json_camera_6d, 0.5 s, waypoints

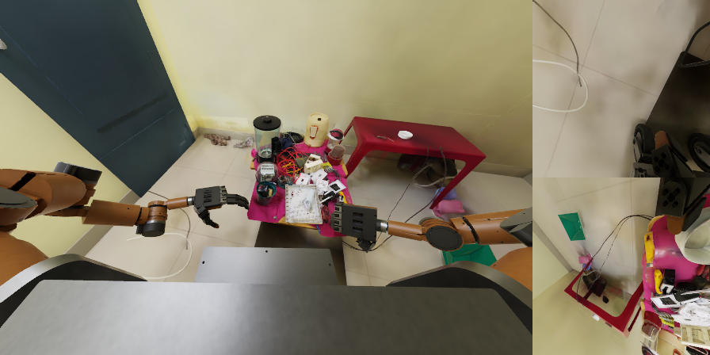R 398 220 729, 52 18 84, 61 61 -51, 44, tips -91 -72 150, -113 -134 148, -79 -141 148, -37 -90 42, -19 -109 34. L -222 212 794, 14 86 49, 63 -46 63, 148, tips -95 49 166, -180 205 118, -156 228 114, -37 90 39, -18 109 34. Base. Camera 791, 0 -67 -74
{"right": {"position": [0.398, 0.220, 0.729], "rotation": [0.597, -0.776, -0.204, 0.613, 0.605, -0.508], "gripper": 0.044, "thumb": [-0.091, -0.072, 0.150], "index": [-0.113, -0.134, 0.148], "middle": [-0.079, -0.141, 0.148], "ring": [-0.037, -0.090, 0.042], "little": [-0.019, -0.109, 0.034]}, "left": {"position": [-0.222, 0.212, 0.794], "rotation": [-0.767, -0.219, 0.603, 0.626, -0.462, 0.628], "gripper": 0.148, "thumb": [-0.095, 0.049, 0.166], "index": [-0.180, 0.205, 0.118], "middle": [-0.156, 0.228, 0.114], "ring": [-0.037, 0.090, 0.039], "little": [-0.018, 0.109, 0.034]}, "base": [0.000, 0.000, 0.000]}

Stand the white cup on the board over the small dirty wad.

{"right": {"position": [0.395, 0.220, 0.727], "rotation": [0.592, -0.782, -0.196, 0.622, 0.598, -0.506], "gripper": 0.042, "thumb": [-0.092, -0.072, 0.150], "index": [-0.113, -0.135, 0.148], "middle": [-0.079, -0.142, 0.148], "ring": [-0.037, -0.090, 0.042], "little": [-0.019, -0.109, 0.034]}, "left": {"position": [-0.222, 0.212, 0.794], "rotation": [-0.767, -0.219, 0.603, 0.625, -0.463, 0.628], "gripper": 0.148, "thumb": [-0.095, 0.049, 0.166], "index": [-0.180, 0.205, 0.118], "middle": [-0.156, 0.228, 0.114], "ring": [-0.038, 0.089, 0.038], "little": [-0.018, 0.109, 0.033]}, "base": [0.000, 0.000, 0.000]}
